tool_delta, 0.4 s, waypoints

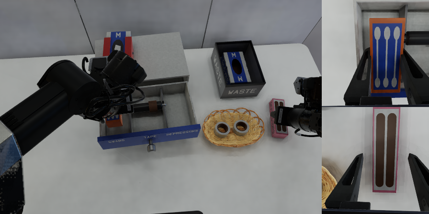R 365 632 310, 6 86 51, 99 1 -14, 60. L -120 521 280, -5 90 43, 99 -1 14, 36. Camera 686, 0 88 47, 100 0 0

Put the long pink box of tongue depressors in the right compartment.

R484500529500499500465 L487499531501493500489
